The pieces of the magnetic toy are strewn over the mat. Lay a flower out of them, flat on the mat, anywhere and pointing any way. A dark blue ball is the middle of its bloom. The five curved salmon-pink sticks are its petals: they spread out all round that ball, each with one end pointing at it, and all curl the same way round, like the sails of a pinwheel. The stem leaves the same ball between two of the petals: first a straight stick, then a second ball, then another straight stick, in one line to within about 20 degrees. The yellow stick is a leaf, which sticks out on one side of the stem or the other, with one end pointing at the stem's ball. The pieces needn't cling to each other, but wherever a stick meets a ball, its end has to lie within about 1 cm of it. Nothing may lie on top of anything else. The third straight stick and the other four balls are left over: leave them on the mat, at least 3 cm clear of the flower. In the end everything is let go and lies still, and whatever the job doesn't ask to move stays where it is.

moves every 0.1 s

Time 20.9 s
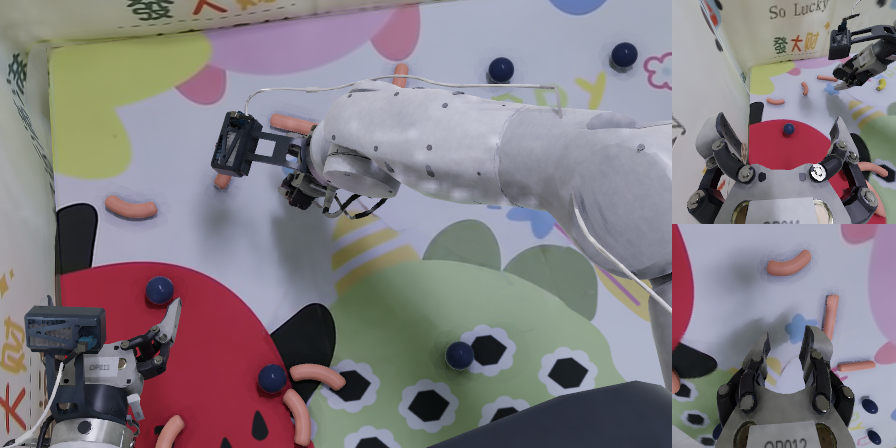C571 R481747354460589522526488596041e553638303 L438716309501526596600502498126e438692169

R520501551505500498500e500519503
R519500541504500498500e500516502
R516500531504500498500e500511501
R511500519e500507501
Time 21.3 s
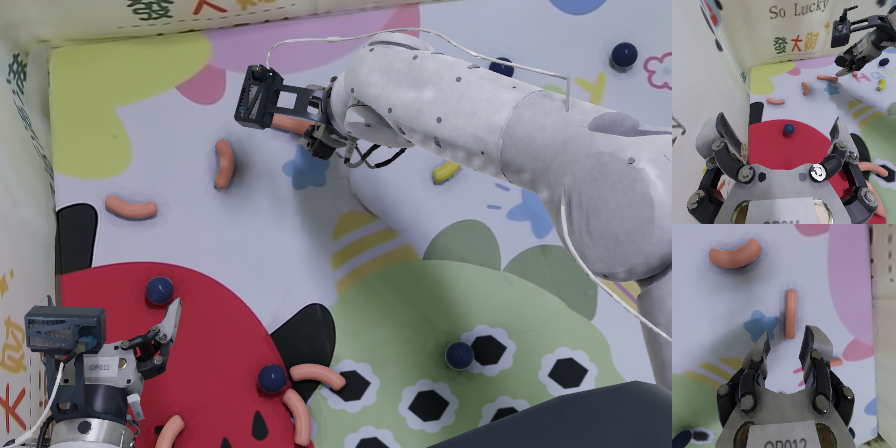C571 R487747369462589526525482595041e553643304 L438716309501526596600502498126e438692169

R505500508e500503500
R501500502
hold
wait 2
R496511504
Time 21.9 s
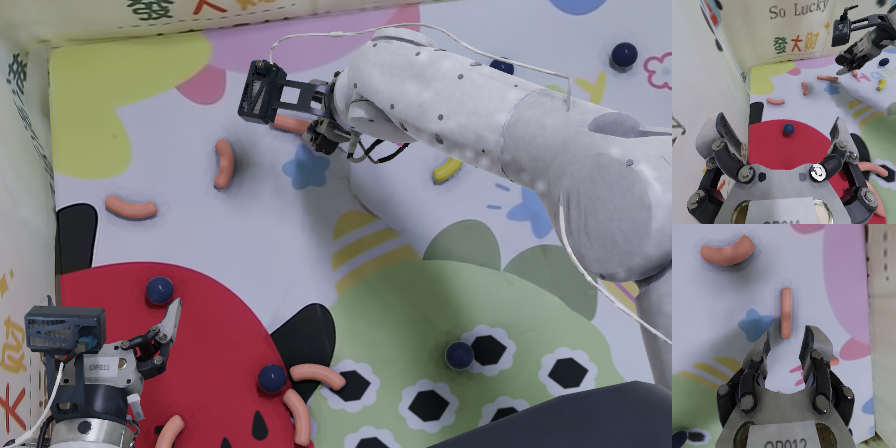C571 R488747371462589527525482595041e552646304 L438716309501526596600502498126e438692169

R492522508
R490527508
R490526508
R493519506
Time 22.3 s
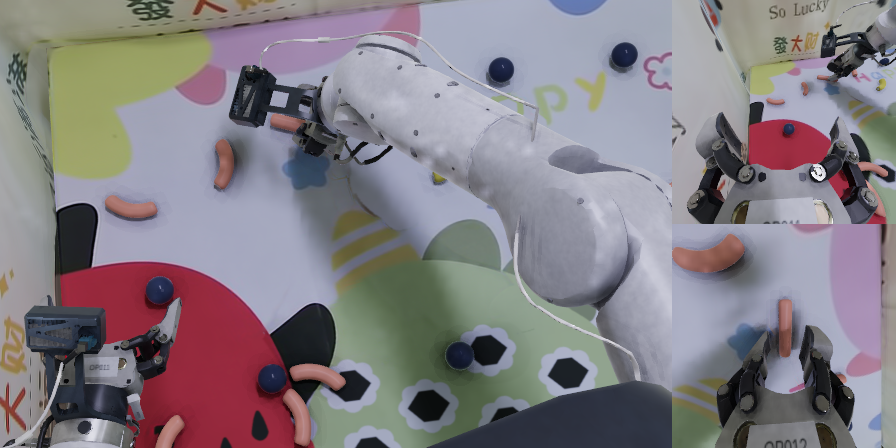C571 R484757374462589527525482595041e547658302 L438716309501526596600502498126e438692169

R496513504
R498506503500500500482
R499503501500500500482
R499501501500500500473
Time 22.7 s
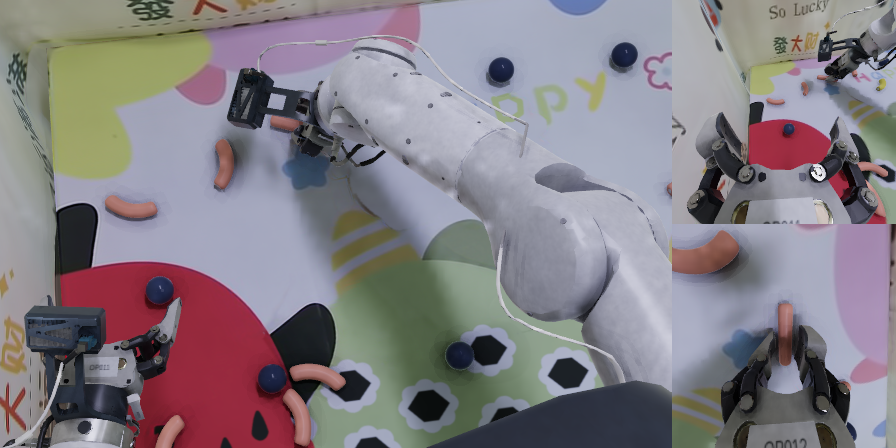C571 R483759375462589527525482595022e545663301 L438716309501526596600502498126e438692169

R499500500500500500482
R499500500500500500491
R500500500500500500492
R500500500500500500491
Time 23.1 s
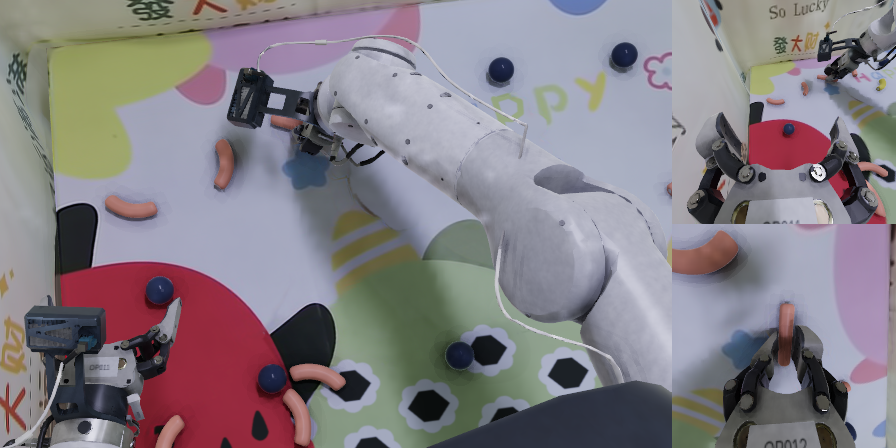C571 R483759375462589527525482595018e545663301 L438716309501526596600502498126e438692169

hold
R499487500
R499474500
R500463491500506500490
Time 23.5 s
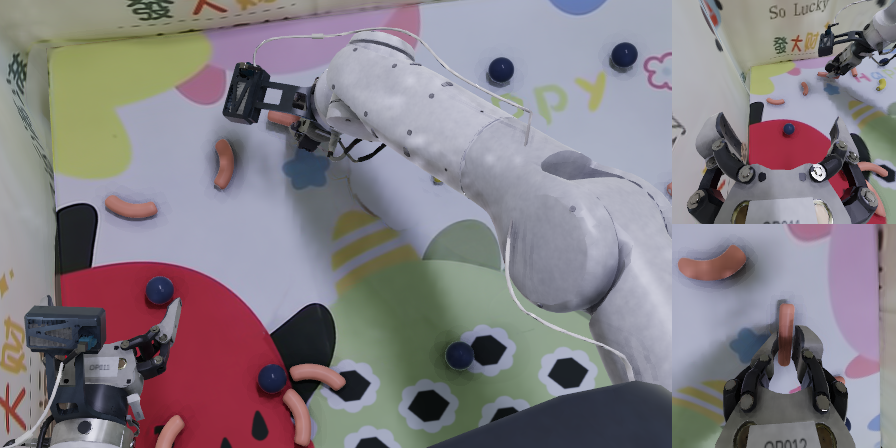C571 R483753374463589527527482595018e546657302 L438716309501526596600502498126e438692169

R500460480499512500490
R498474482499507500490e516466504
R499490493e510491502
hold
